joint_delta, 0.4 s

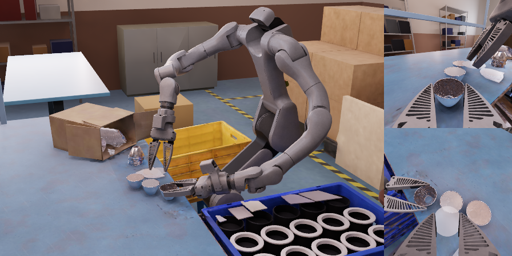R joints -7 -14 -73 -84 83 -65 -24, 536 163 90, 29 40 -87, 82 -58 0, 54. L joints 90 43 4 -81 -35 -18 -35, 518 268 41, 79 -56 -25, -58 -82 0, 71. Camera 968 1747 857, -32 -88 -34, -94 34 0

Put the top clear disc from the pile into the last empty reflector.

R528612467608519531482494 L500500500500500500500495
